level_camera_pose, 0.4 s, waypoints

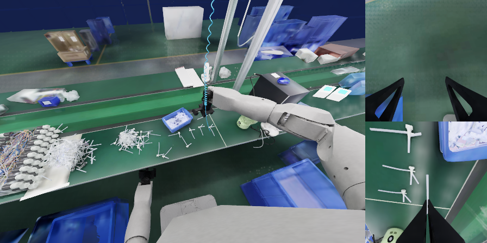R 165 641 533, 0 100 1, -42 -1 91, 2. L -301 1030 236, -21 76 61, 98 17 13, 89. Base. Head -12 53. Camera 710, 0 80 60, 100 0 0
R541660383500600501458499591002 L425757309479576561598517513089 B500500500 E500500

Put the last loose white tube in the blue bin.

R541655384499600502458498591000
